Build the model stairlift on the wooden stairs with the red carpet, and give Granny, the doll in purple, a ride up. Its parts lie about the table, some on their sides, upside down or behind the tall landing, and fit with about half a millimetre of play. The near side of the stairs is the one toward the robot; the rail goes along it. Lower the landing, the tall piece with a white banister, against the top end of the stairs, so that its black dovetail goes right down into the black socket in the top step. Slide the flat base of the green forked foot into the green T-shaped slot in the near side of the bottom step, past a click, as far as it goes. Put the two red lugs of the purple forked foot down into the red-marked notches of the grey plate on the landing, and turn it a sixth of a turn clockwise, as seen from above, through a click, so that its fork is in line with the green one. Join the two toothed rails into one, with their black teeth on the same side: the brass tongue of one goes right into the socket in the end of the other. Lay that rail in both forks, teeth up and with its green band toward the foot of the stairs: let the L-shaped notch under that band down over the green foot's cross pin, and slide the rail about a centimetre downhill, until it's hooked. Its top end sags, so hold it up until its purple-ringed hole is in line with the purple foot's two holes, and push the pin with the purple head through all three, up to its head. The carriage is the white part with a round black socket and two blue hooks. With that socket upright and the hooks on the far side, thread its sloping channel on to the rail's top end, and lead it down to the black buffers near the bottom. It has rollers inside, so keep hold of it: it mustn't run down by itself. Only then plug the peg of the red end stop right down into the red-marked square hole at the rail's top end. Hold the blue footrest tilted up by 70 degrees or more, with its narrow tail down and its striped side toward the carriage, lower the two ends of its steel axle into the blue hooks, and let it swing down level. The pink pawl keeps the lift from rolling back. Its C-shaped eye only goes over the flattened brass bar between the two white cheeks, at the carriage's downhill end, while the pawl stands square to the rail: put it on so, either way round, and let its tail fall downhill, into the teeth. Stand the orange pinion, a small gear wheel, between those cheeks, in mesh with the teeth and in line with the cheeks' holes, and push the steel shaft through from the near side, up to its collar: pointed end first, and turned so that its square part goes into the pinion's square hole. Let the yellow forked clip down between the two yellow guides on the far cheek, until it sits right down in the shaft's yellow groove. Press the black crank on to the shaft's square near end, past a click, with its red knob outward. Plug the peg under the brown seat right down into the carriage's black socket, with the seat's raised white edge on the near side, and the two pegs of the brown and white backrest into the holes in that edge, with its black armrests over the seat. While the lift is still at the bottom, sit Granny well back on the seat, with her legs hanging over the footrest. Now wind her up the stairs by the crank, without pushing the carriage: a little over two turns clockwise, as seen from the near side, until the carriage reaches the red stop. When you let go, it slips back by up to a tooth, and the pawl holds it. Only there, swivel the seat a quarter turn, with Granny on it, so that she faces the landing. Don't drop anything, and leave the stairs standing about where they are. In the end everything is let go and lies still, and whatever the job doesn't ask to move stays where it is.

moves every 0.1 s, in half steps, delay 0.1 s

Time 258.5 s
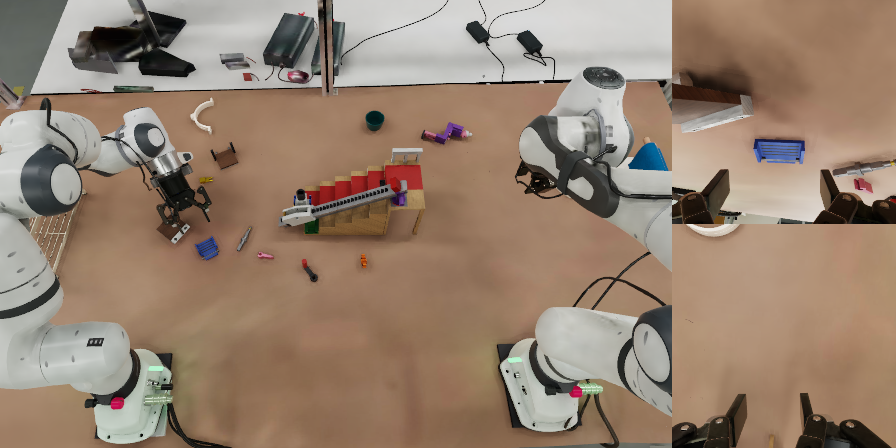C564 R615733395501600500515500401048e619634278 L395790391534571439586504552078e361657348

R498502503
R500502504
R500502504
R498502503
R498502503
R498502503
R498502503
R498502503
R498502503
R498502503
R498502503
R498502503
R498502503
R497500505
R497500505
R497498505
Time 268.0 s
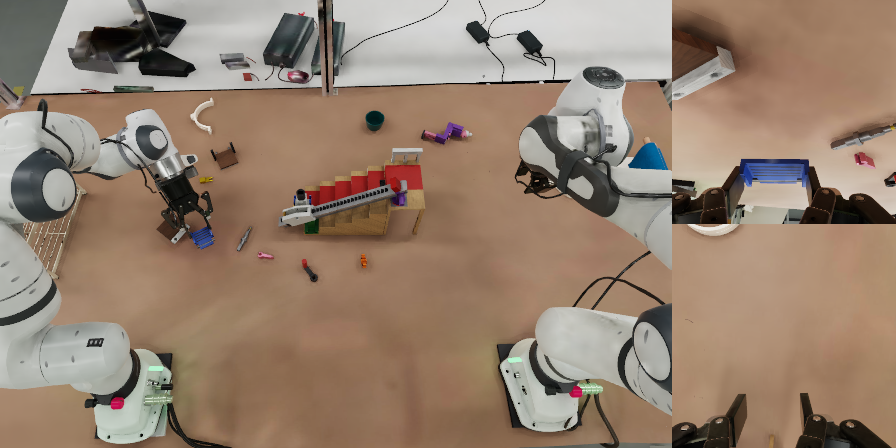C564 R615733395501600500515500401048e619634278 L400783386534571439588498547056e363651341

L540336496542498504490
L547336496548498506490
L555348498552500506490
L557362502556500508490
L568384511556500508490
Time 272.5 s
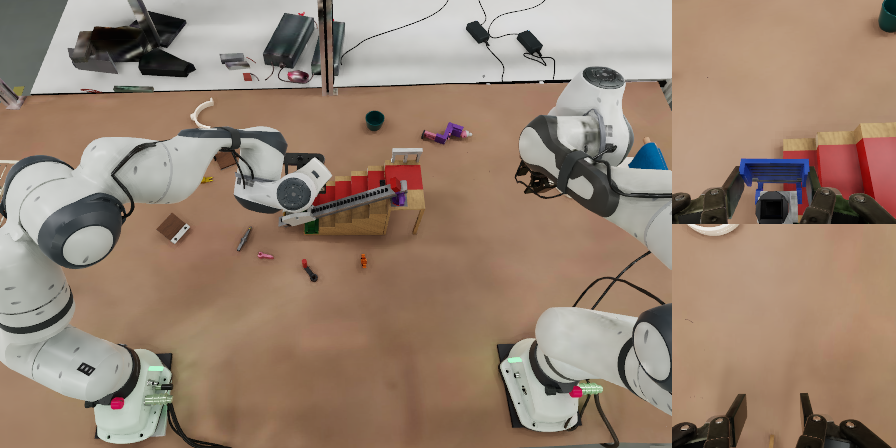C564 R615733395501600500515500401048e619634278 L473771416497583556600503500056e392649332

L495496492
L497496493
L496494495
L495492497
L497490498
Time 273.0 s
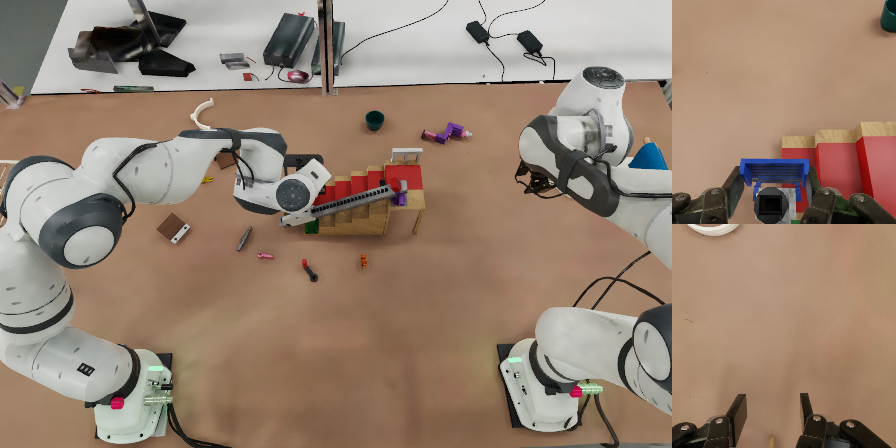C564 R615733395501600500515500401048e619634278 L473772415498583555600501501056e392649332

L496490500
L497490498
L497494498
L497496498
hold
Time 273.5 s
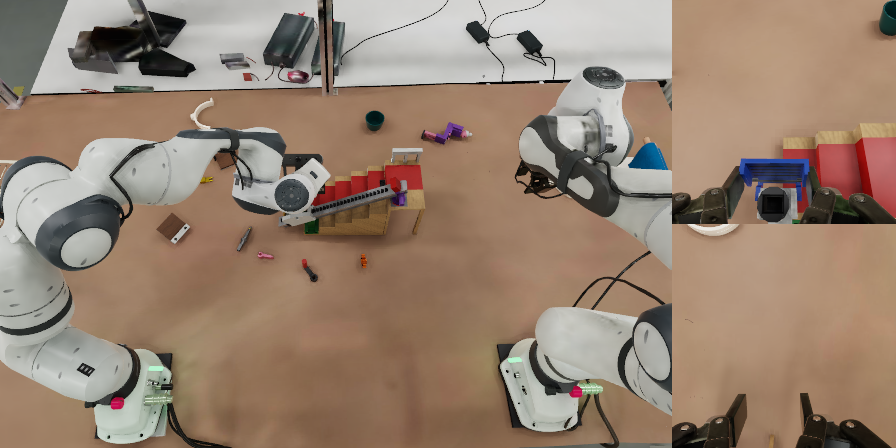C564 R615733395501600500515500401048e619634278 L472770415498583556600501501056e391648331

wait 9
L503506499
L503512499496500500490
L503516499
L503520499
L503522499
L504524498
L505524499
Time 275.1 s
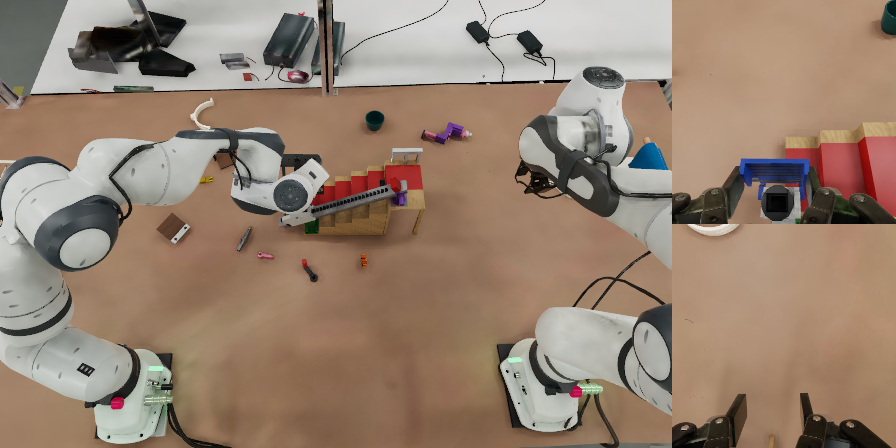C564 R615733395501600500515500401048e619634278 L471770415498583556600502501056e391648330

L507522500
L507520500
L508518502
L508518502
L508516502
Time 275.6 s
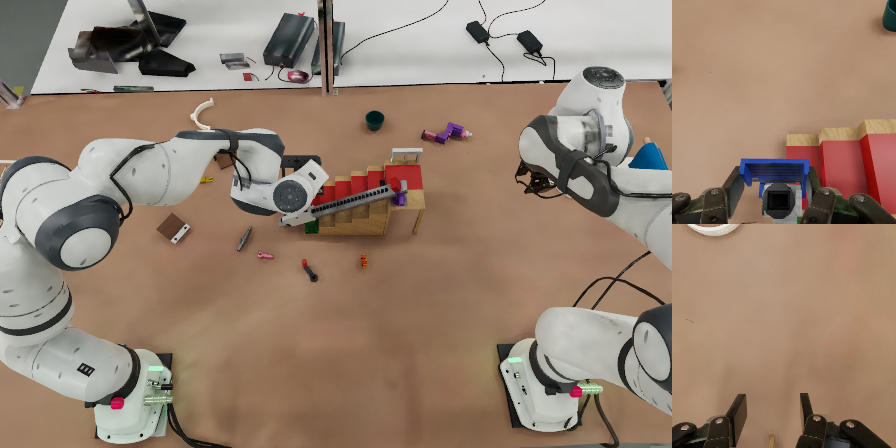C564 R615733395501600500515500401048e619634278 L471772414498584555600502501056e391648331

L509510505
L508504507
L508498507
L504496505
L502496501
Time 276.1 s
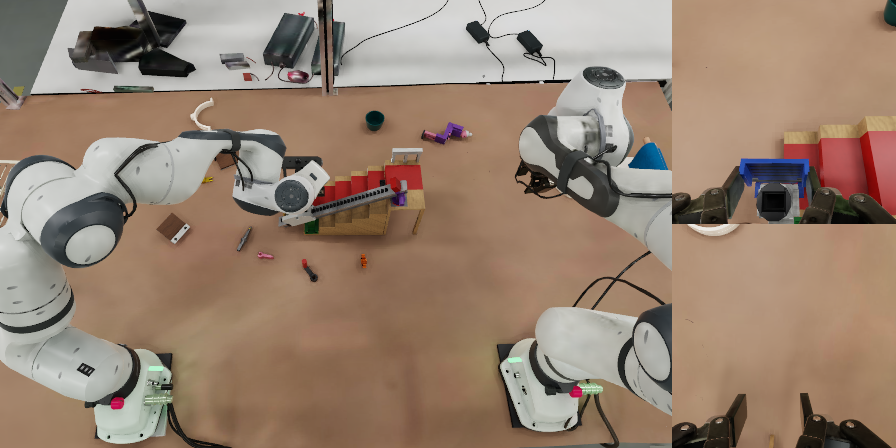C564 R615733395501600500515500401048e619634278 L472774415498584554600501501056e392649332

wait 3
L498500499
hold
L498502499
L498504499
L498504499
L498506499
L498508499
L498510499
L497514501
L497518501
L497522501
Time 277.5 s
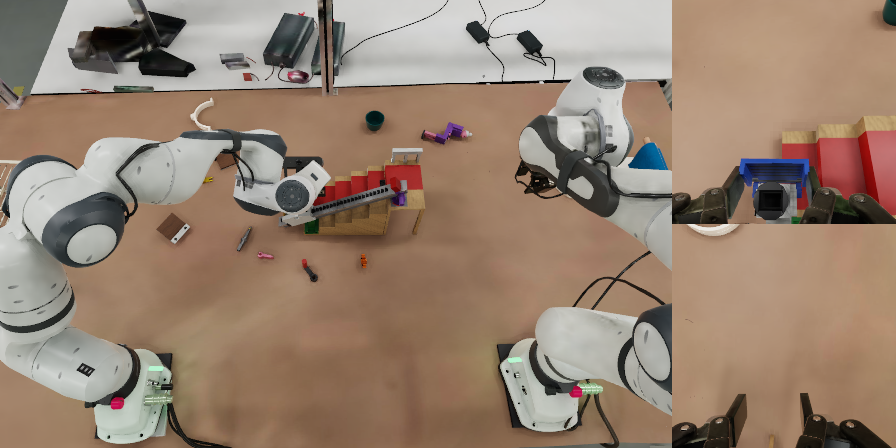C564 R615733395501600500515500401048e619634278 L472774415498584554600501501056e392650333

L497526501
L497526501
L499522502
L501518503
L499518502
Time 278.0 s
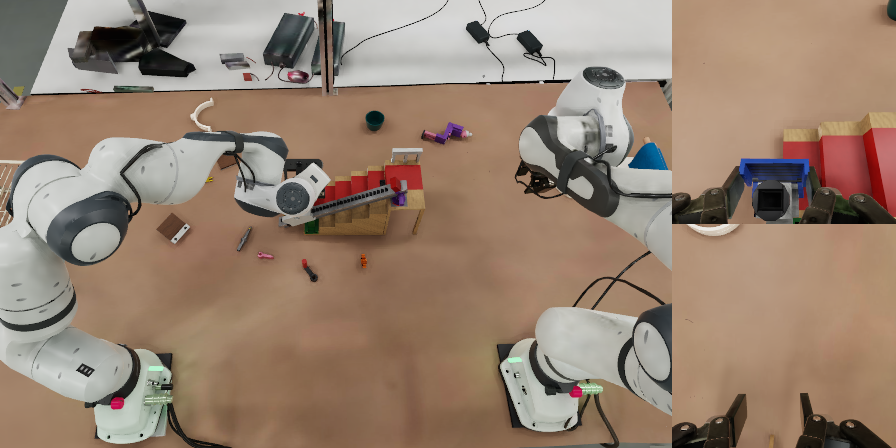C564 R615733395501600500515500401048e619634278 L472777415498584554600502501056e393651334

L499518502
L497520501
L500516500
L500510500
L501510498
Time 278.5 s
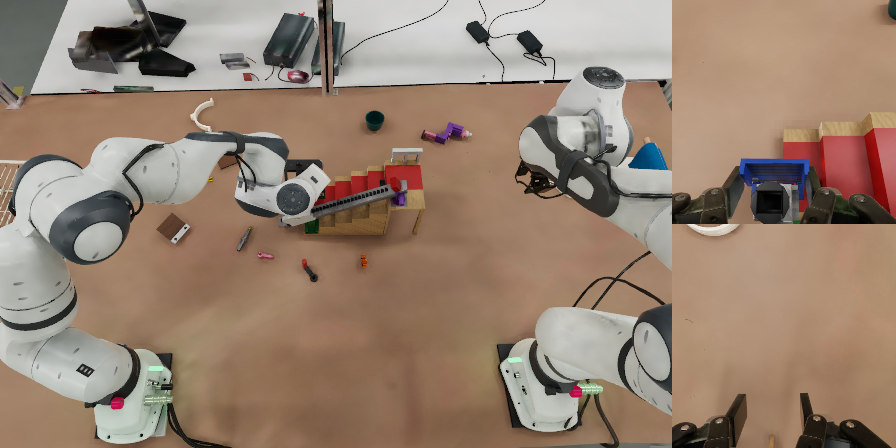C564 R615733395501600500515500401048e619634278 L472778415498584554600501502056e393651334

L499508497
L499508497
L499508497
L499508497
L499508497
L499508497
L501508498
L501504498
hold
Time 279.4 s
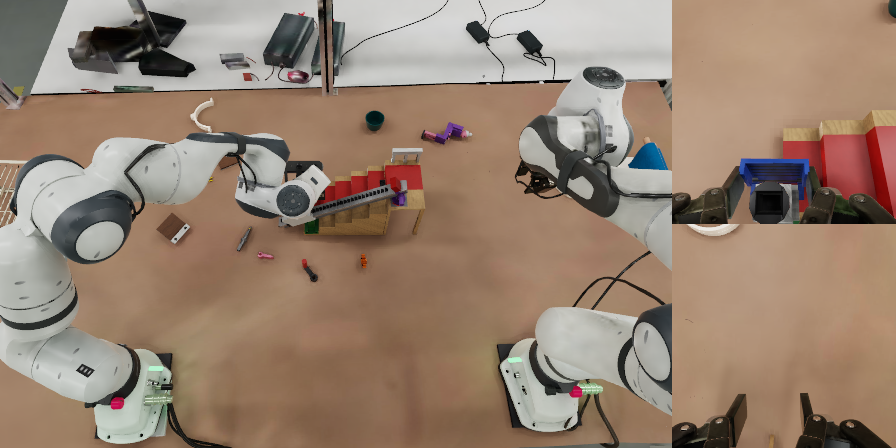C564 R615733395501600500515500401048e619634278 L472779415498584554600502501056e393652335

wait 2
L499500502491500499490
L500502504482500499490
L500502507475500499490
L499504509469502500490
L500506512461504499490
L501506514453504500490
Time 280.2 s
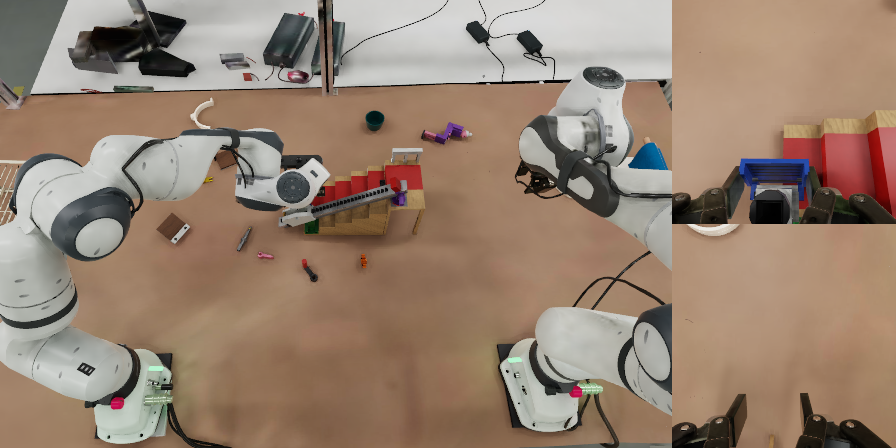C564 R615733395501600500515500401048e619634278 L472779416498589546600501502056e392653336

L500506516451504500490
L501506517448502501490
L501508517448502501490
L501508517446504500490
L501510517444504499490
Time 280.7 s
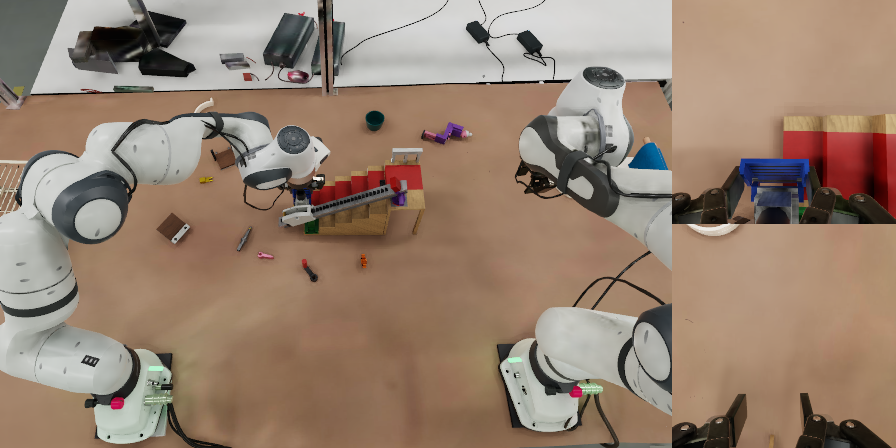C564 R615733395501600500515500401048e619634278 L472779418498598520600502503056e389658344

L500510516444504499490
L500512516443504498490
L498512515444502496490
L498514515442502495490
L499516513442502495490
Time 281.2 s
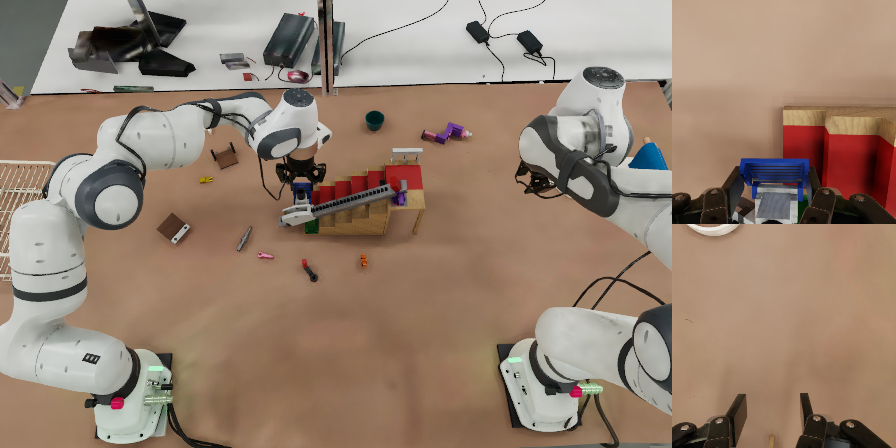C564 R615733395501600500515500401048e619634278 L472780420496599490600504502056e390671354

L500514512456504495490
L501512510471504494490
L499508506484504495490
L499502502489504495490
L498498499491504495490
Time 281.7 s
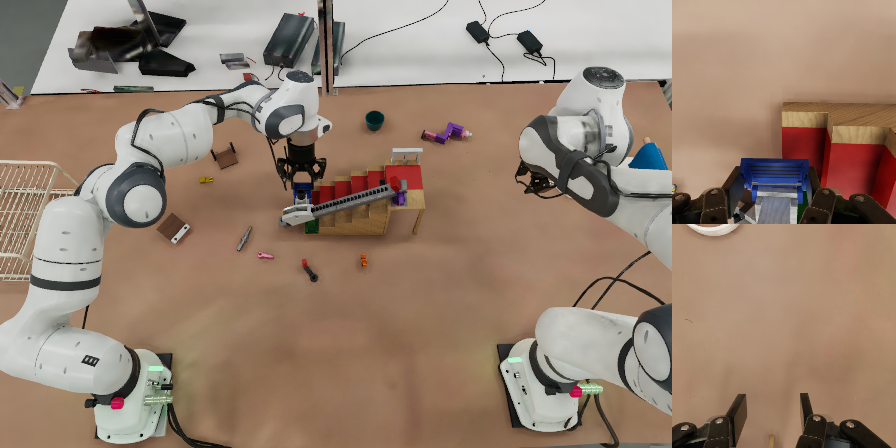C564 R615733395501600500515500401048e619634278 L472782422497596472600504502056e394684359

L498498499491504495490
L498498499491504495490
L498498499491504495490
L498498499494504494490
L498496499496504495490
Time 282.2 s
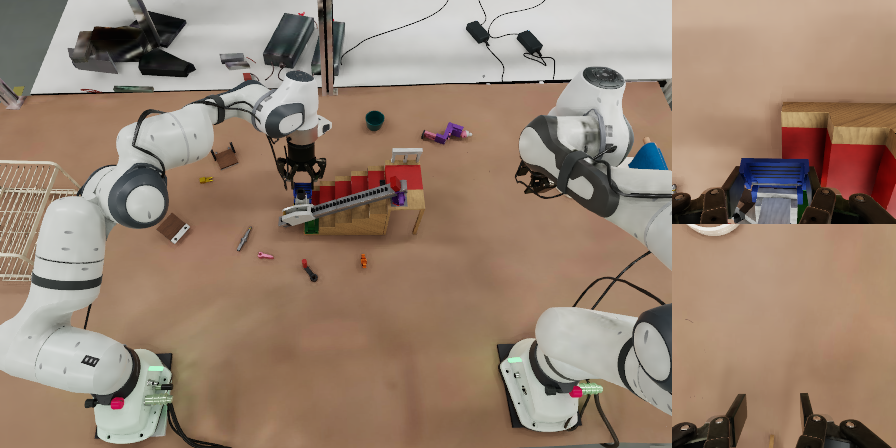C564 R615733395501600500515500401048e619634278 L472783422498595469600503501056e394686360

L497494498
L497494498
L498494496
L497494498
L497494498
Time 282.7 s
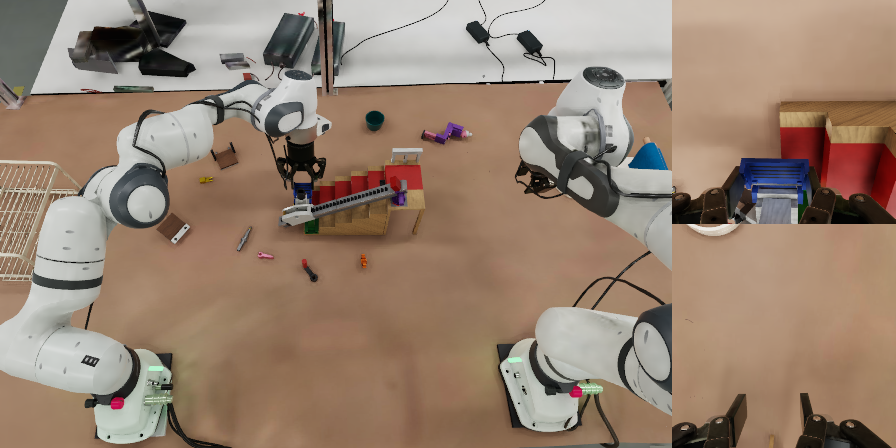C564 R615733395501600500515500401048e619634278 L472783422498595468600502500056e394686360

L497494498
L498496499
L499496497
L499496497
L499498497
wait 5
L498498499500500500518
L500500500500500500518
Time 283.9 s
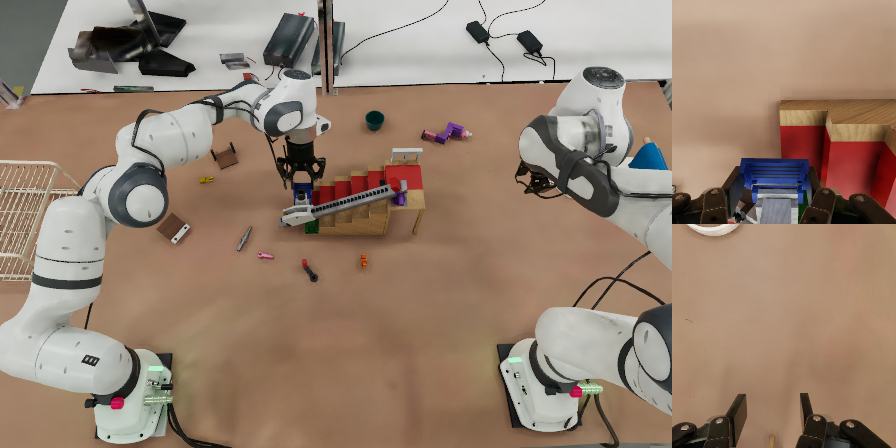C564 R615733395501600500515500401048e619634278 L472783422499595468600501500056e394686360

L500498500500500500518
L499498502500500500515
L501490505
L501482505
L501472510
